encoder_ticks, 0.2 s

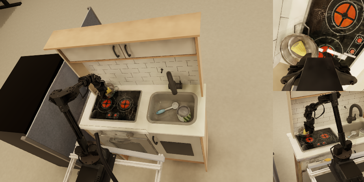R joints 15 25 13 1 50 78, 331 90 56, 1 0 -100, -90 -43 -1, 31. Camera -167 -511 916, 49 39 -78, 25 -92 -30
2216,2337,2192,2056,2622,2933,31

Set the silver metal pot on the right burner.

2212,2339,2195,2057,2623,2933,29
